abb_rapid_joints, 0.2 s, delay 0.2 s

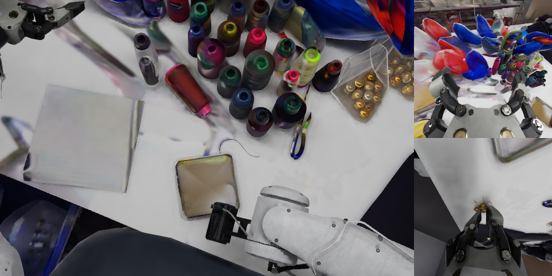R joints -20 -52 -11 -118 -37 -9 87, 243 -136 36, 1 -14 -99, 99 11 0, 9. L joints 83 -85 -122 -126 50 -31 -62, 462 336 321, 93 -28 -25, -28 -96 3, 120. Camera 199 -6 1025, 16 6 -98, 34 -94 0
T_ROB_R: MoveAbsJ [-20.0,-51.7,-10.9,-118.0,-36.5,-8.7,87.3], vmax, fine, tool0;
T_ROB_R: g_MoveTo 9.1;
T_ROB_L: MoveAbsJ [83.3,-84.7,-121.8,-126.2,50.2,-31.4,-62.0], vmax, fine, tool0;
T_ROB_L: g_MoveTo 120.2;

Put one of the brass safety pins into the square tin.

T_ROB_R: MoveAbsJ [-14.6,-58.0,-18.2,-114.7,-33.8,-3.6,86.5], vmax, fine, tool0;
T_ROB_R: g_MoveTo 8.8;
